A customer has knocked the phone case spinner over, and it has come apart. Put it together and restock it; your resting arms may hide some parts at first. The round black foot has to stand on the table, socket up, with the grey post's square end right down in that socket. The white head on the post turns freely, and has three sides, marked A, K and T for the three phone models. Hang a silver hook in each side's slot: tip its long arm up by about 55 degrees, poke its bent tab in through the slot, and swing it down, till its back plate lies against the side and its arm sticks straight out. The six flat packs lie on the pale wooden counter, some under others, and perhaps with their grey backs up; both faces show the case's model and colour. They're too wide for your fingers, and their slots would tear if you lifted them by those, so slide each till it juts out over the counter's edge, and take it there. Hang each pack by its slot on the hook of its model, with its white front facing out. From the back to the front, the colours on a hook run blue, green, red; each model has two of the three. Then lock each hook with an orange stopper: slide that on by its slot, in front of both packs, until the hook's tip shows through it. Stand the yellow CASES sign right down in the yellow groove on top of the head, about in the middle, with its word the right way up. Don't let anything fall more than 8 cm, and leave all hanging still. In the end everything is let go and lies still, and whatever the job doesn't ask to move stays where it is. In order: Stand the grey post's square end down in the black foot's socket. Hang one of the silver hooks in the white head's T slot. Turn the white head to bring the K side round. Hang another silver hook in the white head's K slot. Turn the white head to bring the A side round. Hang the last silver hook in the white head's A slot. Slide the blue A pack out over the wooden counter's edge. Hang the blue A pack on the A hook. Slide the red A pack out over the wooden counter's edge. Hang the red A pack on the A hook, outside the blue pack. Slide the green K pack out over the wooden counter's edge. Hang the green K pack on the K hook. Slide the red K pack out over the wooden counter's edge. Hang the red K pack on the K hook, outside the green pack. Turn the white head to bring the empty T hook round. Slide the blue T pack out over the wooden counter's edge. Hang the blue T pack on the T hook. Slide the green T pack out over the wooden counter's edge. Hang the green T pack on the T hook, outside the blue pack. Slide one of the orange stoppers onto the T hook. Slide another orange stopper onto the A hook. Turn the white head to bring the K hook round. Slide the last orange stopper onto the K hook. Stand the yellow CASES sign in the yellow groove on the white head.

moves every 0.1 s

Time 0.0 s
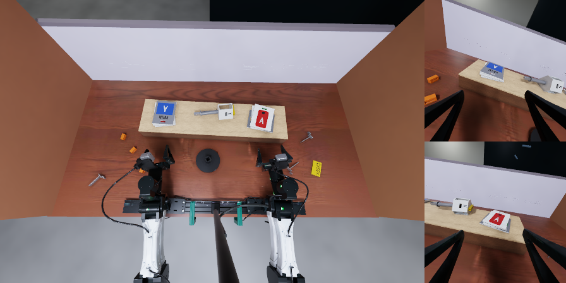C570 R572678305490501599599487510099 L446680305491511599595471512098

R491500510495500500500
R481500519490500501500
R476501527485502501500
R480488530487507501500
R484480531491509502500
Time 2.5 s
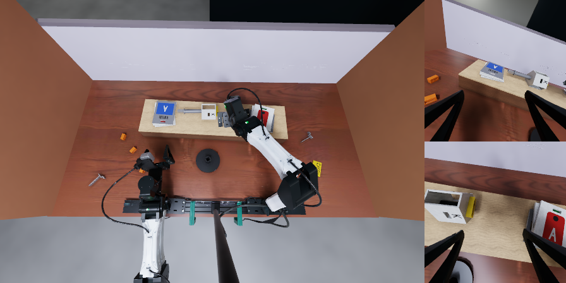C570 R530682348494577564599497512099 L446680305491511599595471512098

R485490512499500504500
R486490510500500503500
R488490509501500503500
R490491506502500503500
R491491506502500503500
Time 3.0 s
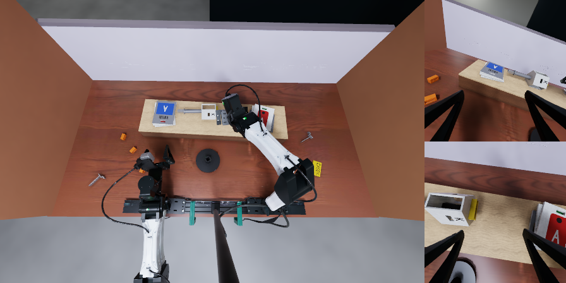C570 R529682350494578562599498512099 L446680305491511599595471512098

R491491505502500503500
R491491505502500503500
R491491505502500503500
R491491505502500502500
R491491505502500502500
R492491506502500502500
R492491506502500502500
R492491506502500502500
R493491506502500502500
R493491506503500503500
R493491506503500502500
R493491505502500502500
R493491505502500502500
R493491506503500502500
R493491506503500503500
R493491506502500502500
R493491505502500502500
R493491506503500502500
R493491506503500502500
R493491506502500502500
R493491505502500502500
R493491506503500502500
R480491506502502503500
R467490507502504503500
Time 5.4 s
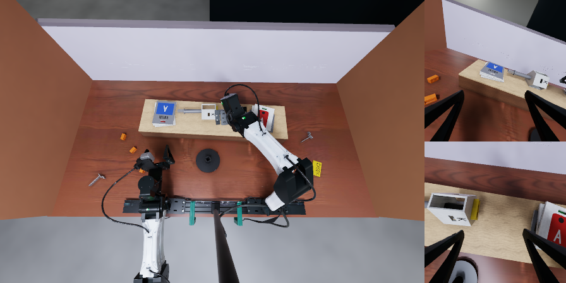C570 R526682350493579561599499512099 L446680305491511599595471512098

R457490506502506502500
R459491506503507502500
R467490507504508502500
R475490508504509502500
R484489508504507502500
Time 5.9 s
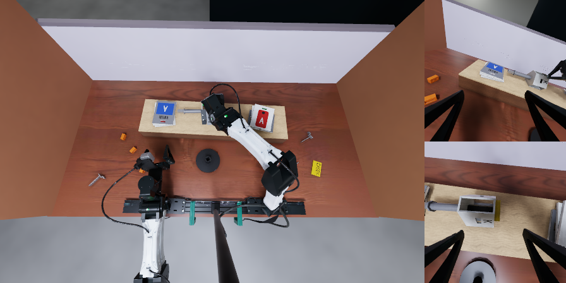C570 R511682349495580560600499508099 L446680305491511599595471512098

R486490507505506502500
R487491506504505501500
R485491505504505501500
R485492505504504501500
R487492505504504501500
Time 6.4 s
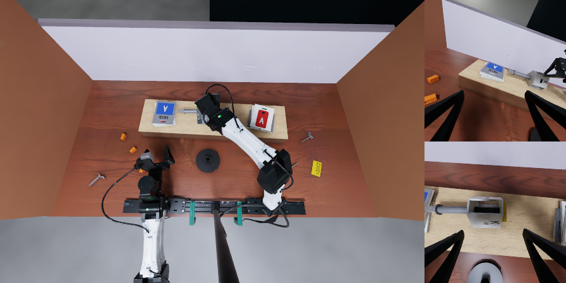C570 R507682349497579561600500505099 L446680305491511599595471512098

R488492505504504501500
R488492505503504501500
R489493504503504501500
R491492505504503501500
R494492505504503501500
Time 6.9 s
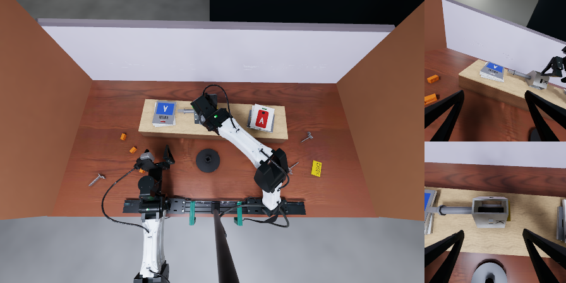C570 R505682349499579562600499503099 L446680305491511599595471512098

R495492506503502501500
R495492506503502501500
R495493506503502501500
R495493505503502501500
R495493505503502501500
R495493505503501501500
R495493505503501501500
R495493505503501500500
R495493505503501500500
R495493505503501501500
R495493505503501501500
R495494505503501500500
R495494505503501500500
R495493505503501501500
R495493505503501500500
R495494505503501500500
R495493505503501501500
R495493505503501500500
R495493505503501500500
R495493505503501501500
R495493505503501501500
R496494505503501500500
R495494505503501500500
R495499510503501501500
R494504515504501501500
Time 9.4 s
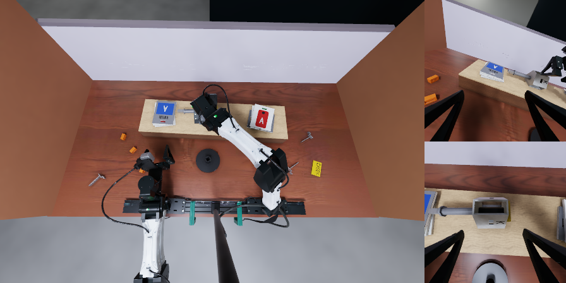C570 R504682350498578562600500502099 L446680305491511599595471512098

R494511521504501501500
R496515522
R498514518
R500512518
R500507518
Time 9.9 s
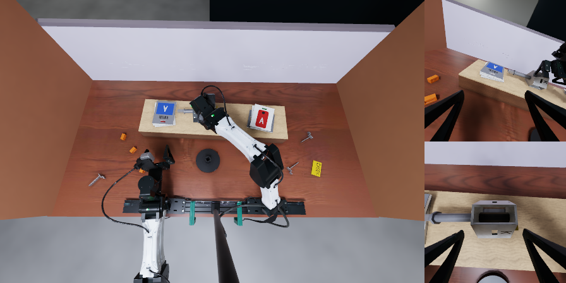C570 R503688354498577563600500502099 L446680305491511599595471512098

R498505517
R498505515
R497502513
R497500513
R497500514503500502500
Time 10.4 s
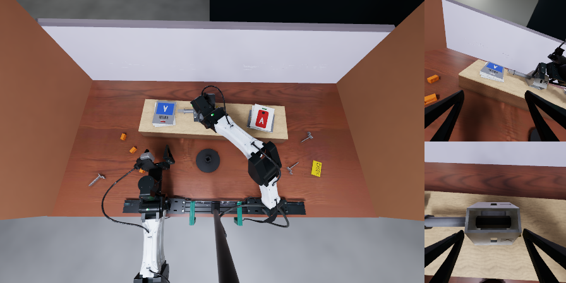C570 R503692357499577563600500502099 L446680305491511599595471512098

R497501515502501502500
R498502513
R497501511
R497497510
R497494509503500502500
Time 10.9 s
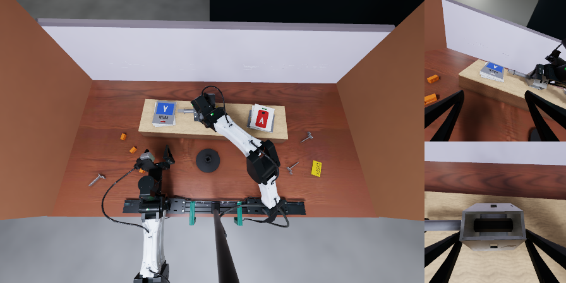C570 R503694358499578563600500502099 L446680305491511599595471512098

R497493509503500502500
R497494509503500501500
R498494508
R498494508
R498494508
R498494508
R498494508
R499495508
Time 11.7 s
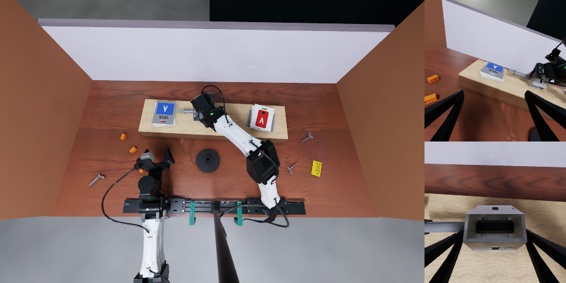C570 R502693359498577564600501502099 L446680305491511599595471512098

R500497506
R501499504
R500499503
R499499503
R500499503
R500499502
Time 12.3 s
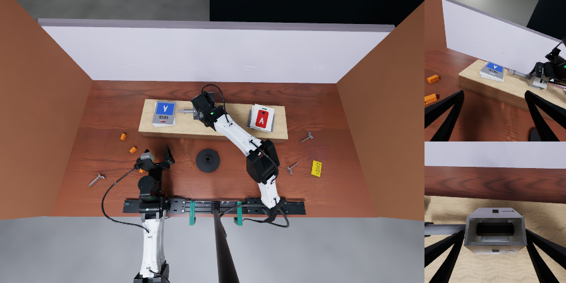C570 R502692360498577564600501502099 L446680305491511599595471512098

R500499502
R500499502
R500499502
R500499502
R500499502
R500499502
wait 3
R501499501500501500460 L503504501497503503500
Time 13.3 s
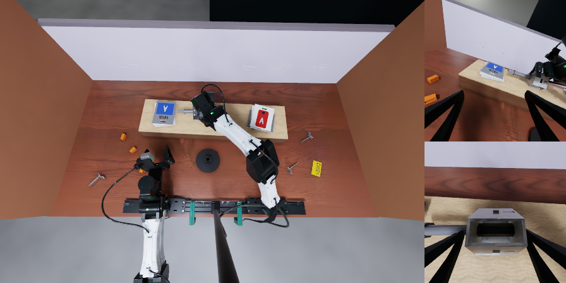C570 R502692360498576565600501502088 L446680305491511599595471512098

R501500501500501500460 L507507503494506506500
R501500500500501500478 L512512504490510510500
R501500499500500500482 L516511504489514514500
R501500499500500500482 L518508504490517515500
R501500499500500500482 L519503504491520516500
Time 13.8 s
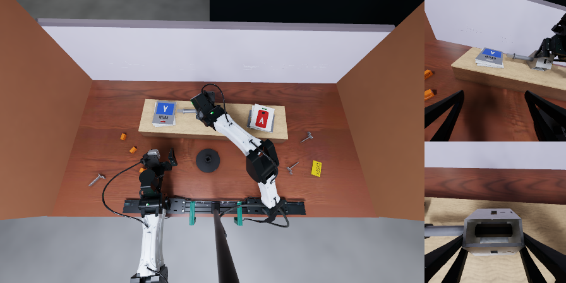C570 R502692361498576565600501502074 L450690306501529596599484504098

L521500504493522515500
L523498503494523515500
L524498503495525513500
L523498503496526512500
L523499502496527511500
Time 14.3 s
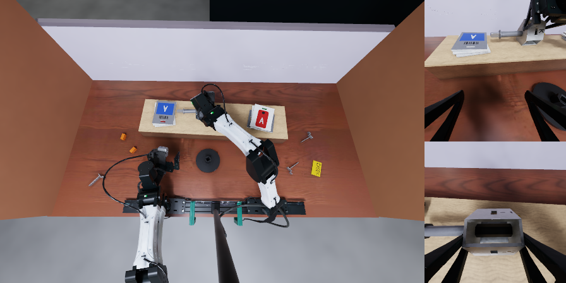C570 R502692361498576565600501502074 L456698306521546586598497479098

L524498502498528510500
L524496502500529508500
L524496502501530506500
L523495502503530503500
L523493502504531501500
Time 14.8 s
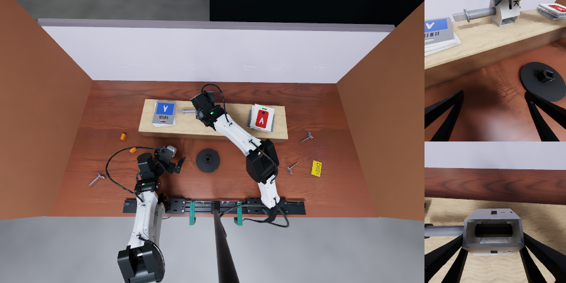C570 R502692361498576565600501502074 L464704305544557570586498448098

L523491502507531499500
L521488503509529497500
L517487503510523497500
L514484505512521495500
L512485505512520494500
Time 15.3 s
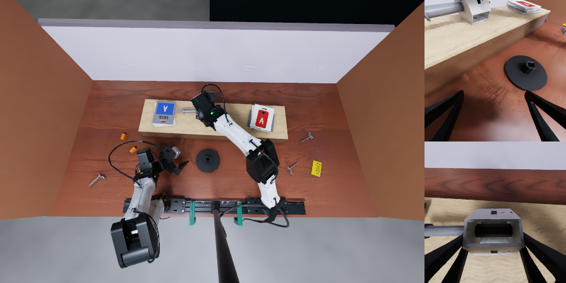C570 R502692361498576565600501502074 L470707304564554554567494426098

L511486506511519493500
L511484506514520490500
L511484507516520487500
L510484506517519486500
L508482507518516487500
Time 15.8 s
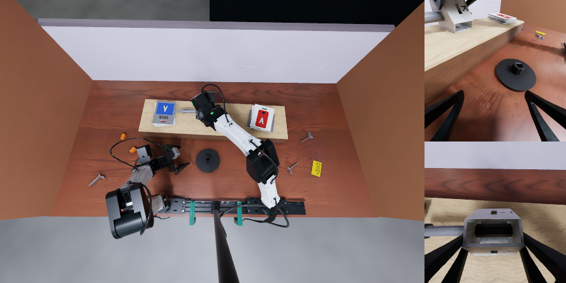C570 R502692361498576565600501502074 L473708304581541542550491414098

L504481508516511491500
L502482507513507494500
L501484506510504496500
L500487506507503497500
L500488506505502497500
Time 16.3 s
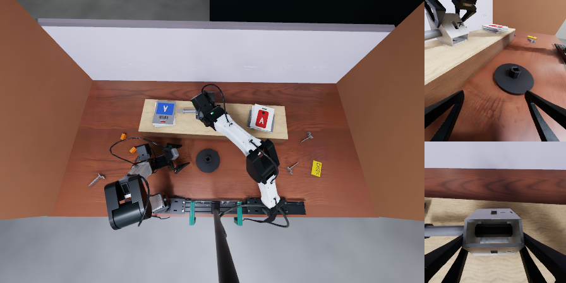C570 R502692361498576565600501502074 L474706304585534540544497410098

L499489507505501497500
L499490506504501497500
L499490506504501498500
L499490506504501498500
L499490506504501498500
L499490506504501498500
L499490506504501498500
L499490506504501498500
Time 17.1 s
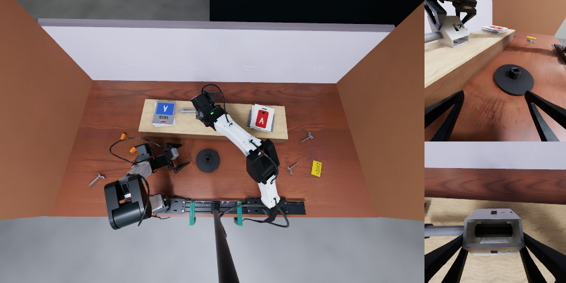C570 R502692361498576565600501502074 L474705305586533540543498410098

L499492505503500498500
L500495503
L500497502
L500498501
L500498501
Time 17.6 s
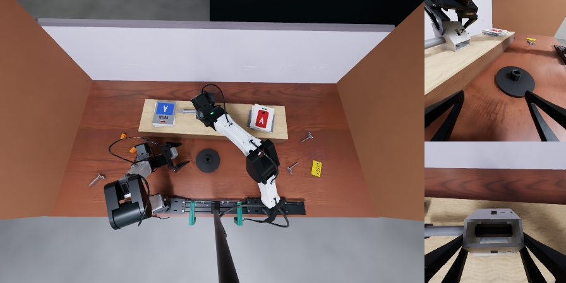C570 R502692361498576565600501502074 L474704305586531540543499410098

L500498501
L500498501
L500498501
L499498501
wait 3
R500491500
R500481500
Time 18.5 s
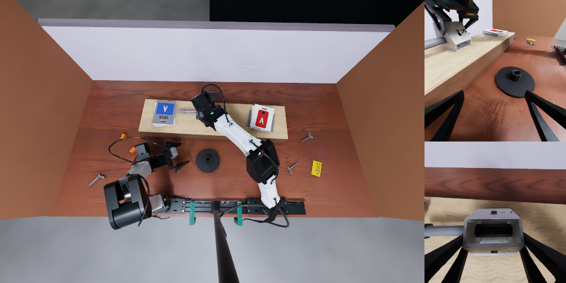C570 R503692360499577564600500502074 L474704305586530541543499410098

R497470501501497501490
R492462503504494502490
R486460503507487503490
R481457502510481504490
R479455498512476505490
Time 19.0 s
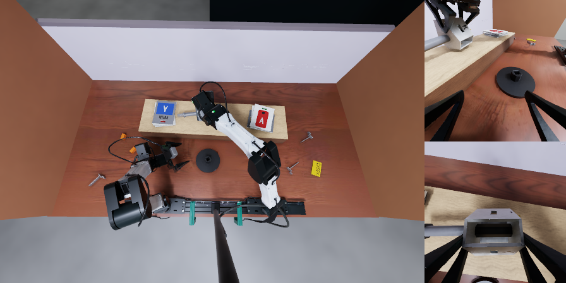C570 R502688358495578562599496514074 L474703306586530541543499410098

R481459493513474503490
R482466490512473501490
R482471488512472499490
R482473486513472499490
R482471485514472500490
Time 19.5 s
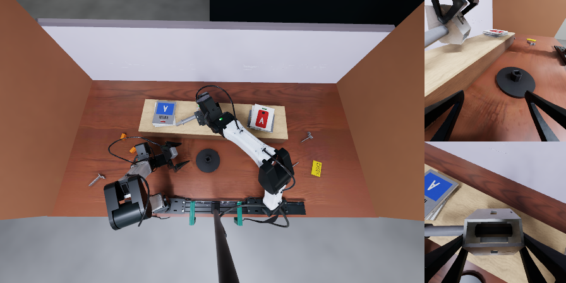C570 R499683353476571566589490544074 L474703306586530541543499410098

R483468484516472500490
R483467483517472500490
R484468482518473499490
R485469481518473499490
R485470479519474499490
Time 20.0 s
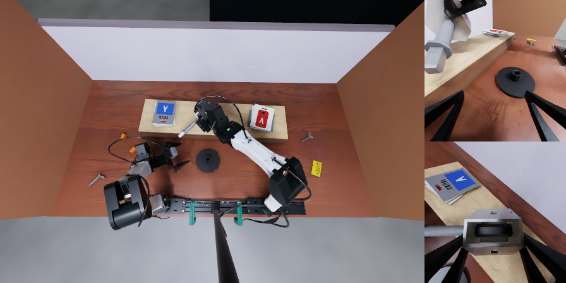C570 R497679346458561567571476566074 L474703306586530541543499410098

R486470478519474499490
R487470477520474499490
R487470477521475499490
R488470476522475499490
R489471475523476499490
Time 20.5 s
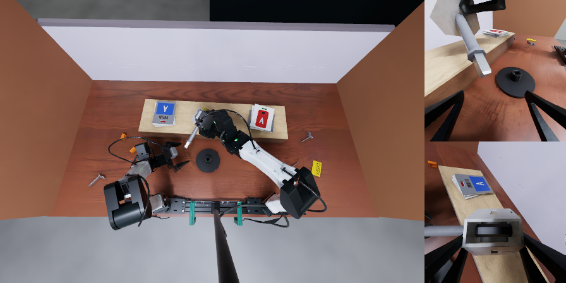C570 R497675338443550565549457576074 L474703306586530541543499410098

R490472473523476499490
R491473472524477499490
R492473471525478499490
R493474471525478499490
R494475470525479498490
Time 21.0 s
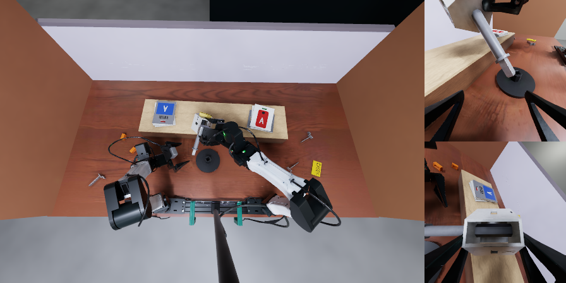C570 R497672327430537561527435571074 L474703306586530541543499410098

R494476469526479498490
R495477469527480499490
R495478468527480499490
R497480467527481499490
R498480466527482499490
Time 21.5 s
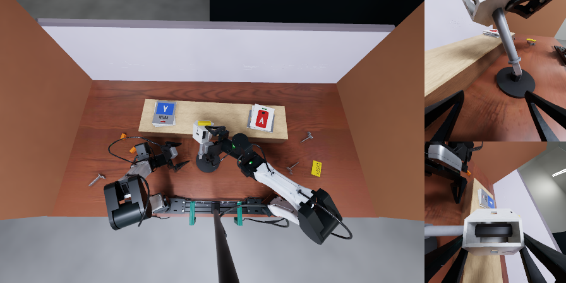C570 R499670316420525555510416553074 L474703306586530541543499410098

R498480465528482499490
R499481465528483499490
R500483465529483500490
R501485465529484500490
R500486466527485500490
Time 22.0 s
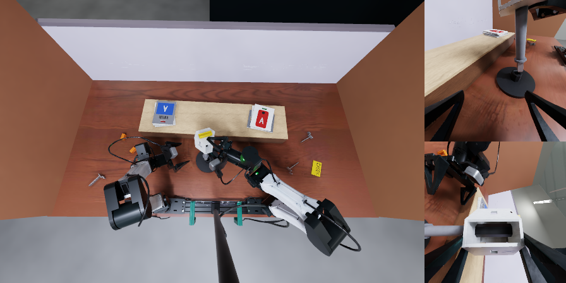C570 R503669304412512546500403524074 L474703306586530541543499410098

R500487469524487500490
R499486475521488500490
R499487479518490501490
R498488482515491502490
R497488486511493503490
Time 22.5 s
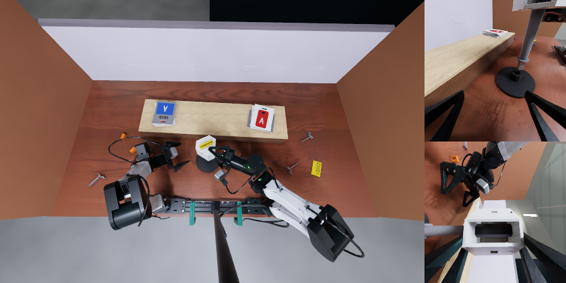C570 R504670297408506539496400505074 L474703306586530541543499410098

R497490491508494503490
R497491495505495503490
R497492496504496503490
R497495498503496503490
R497497499502496503490
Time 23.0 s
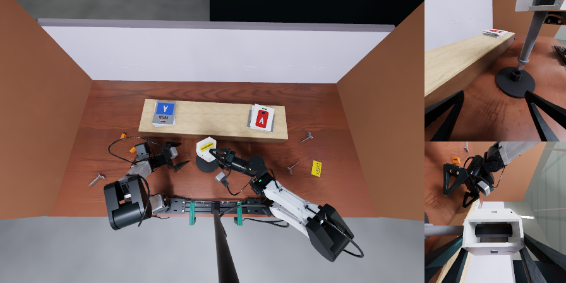C570 R505671296408504538496400501074 L474703306586530541543499410098

R496497499501497503490
R495495498501497503490
R495491498502497503490
R495490498502497503490
R495490498502497503490
R495490498502497503490
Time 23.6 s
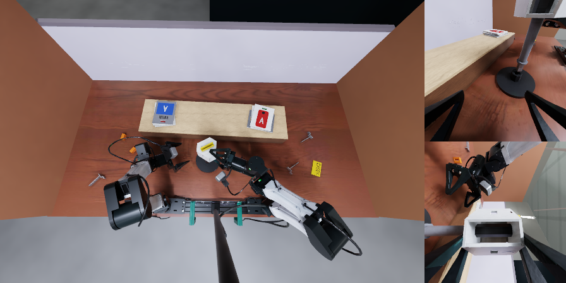C570 R505672296408504538496400501074 L474703306586530541543499410098

R495490498502497503490
R496492498501497503490
R496493499501497502490
R497494499
R498494500
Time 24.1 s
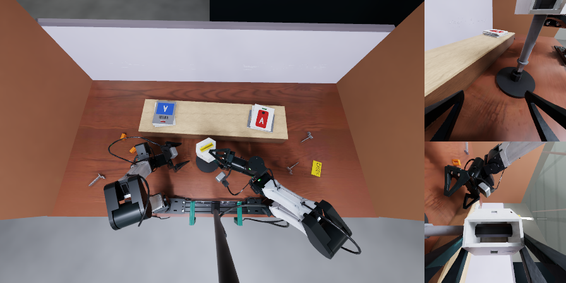C570 R505671295407503536497400500074 L474703306586530541543499410098

R498493500
R498493501
R498493501
R498493501
R498493501
R498493501
R498493501
R498493501
R498493502
R499493502
R499493502
R498493501
R499493502
R499493502
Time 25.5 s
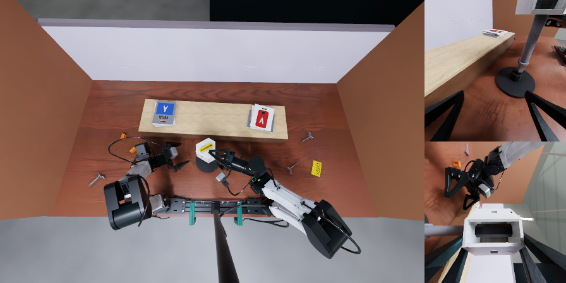C570 R504671295406502535498400501074 L474703306586530541543499410098

R499493502
R499493502
R500495503
R501497504
R502499504
R503501505
R502501503
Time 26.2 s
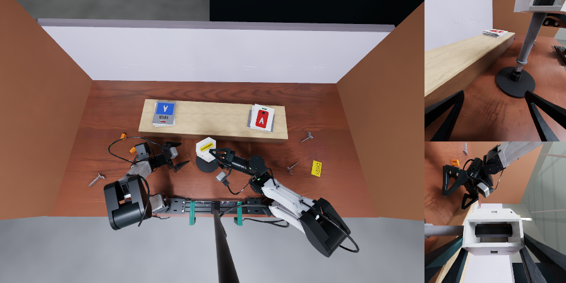C570 R505671296406501535499400499074 L474703306586530541543499410098

R501501502
hold
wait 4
R501502501499500500490
R501504501
R501507501
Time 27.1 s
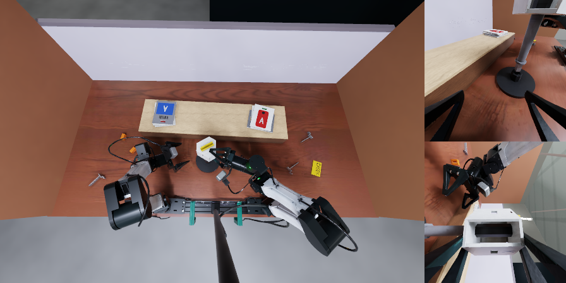C570 R505671297406501535499400500074 L474703306586530541543499410098

R501510501499499500490
R501515499
R501520498497499498490
R501524496497499498490
R502524496497500498490
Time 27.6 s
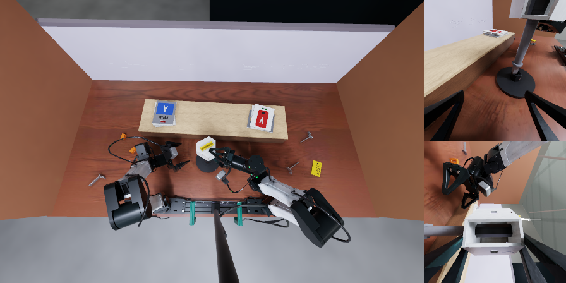C570 R504673297406498534502400497074 L474703306586530541543499410098

R502521496497500497490
R502524496496500496490
R502526496495500496490
R503529496495501496490
R503529496494501495490
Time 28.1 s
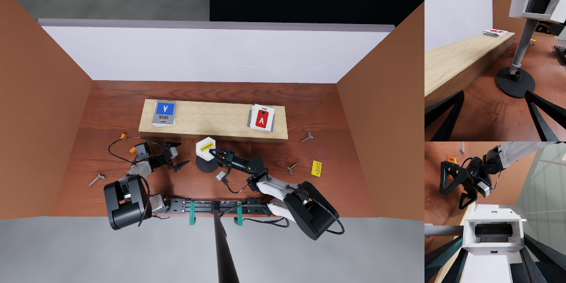C570 R504673297406494533504400493074 L474703306586530541543499410098

R503531496493501494490
R503534496492501494490
R503535496492501493490
R503533496491501493490
R503524494493500495490
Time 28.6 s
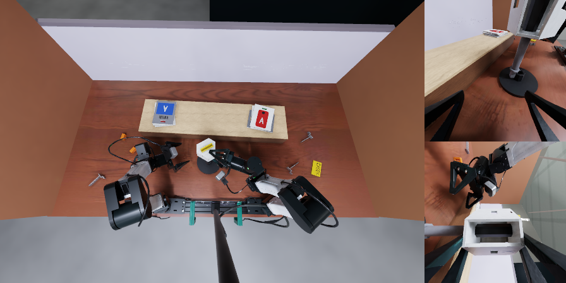C570 R504679298406497534502400496074 L474703306586530541543499410098

R503516495495500497490
R503515495496500497490
R503514495496500497490
R503514495496500497490
R503513494496500497490
R503513495496500497490
R503513495496500497490
R503513495496500497490
R503513495496500497490
R503513495496500497490
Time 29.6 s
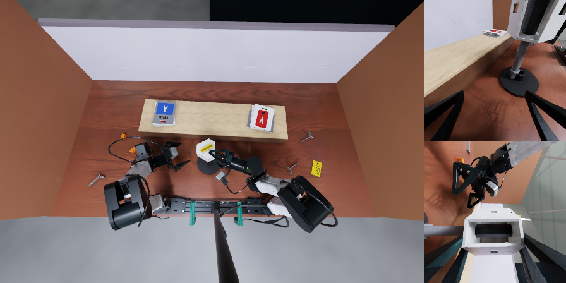C570 R504680297406499534500400498074 L474703306586530541543499410098

R502511495497500498490
R502508496
R502508497
R501508498497500498490
R501508497497500498490
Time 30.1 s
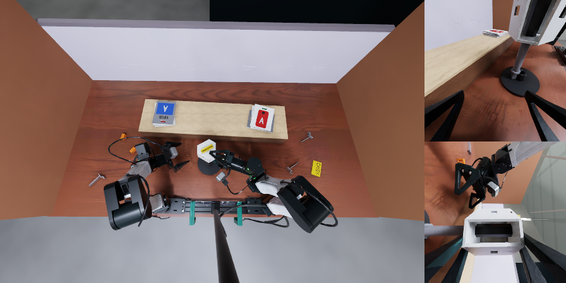C570 R505680297406499534500400498074 L474703306586530541543499410098

R501507497
R501507498
R501508498
R501507498
R501508498
R501507498
R501508498
R501507498
R501503498
R500498499
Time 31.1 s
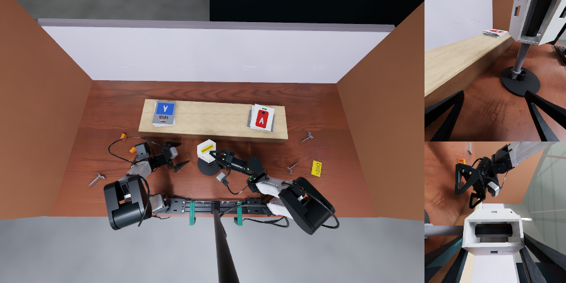C570 R505680297406500534499400499074 L474703306586530541543499410098

R500490500499500499490
R499483501
R497476503
R496469504504500503490
R496463504506500504490
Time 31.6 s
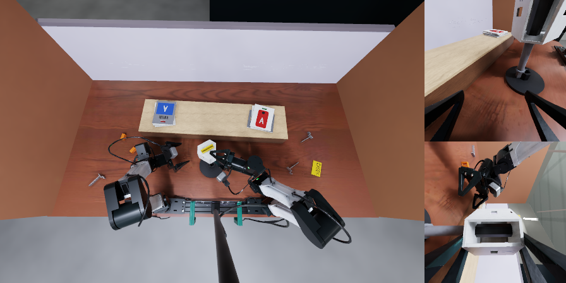C570 R506679296406506534495400505074 L474703306586530541543499410098

R496458505507500505490
R497458501507500505490
R498460498507499504490
R500464493507500504490
R500466492508500503490
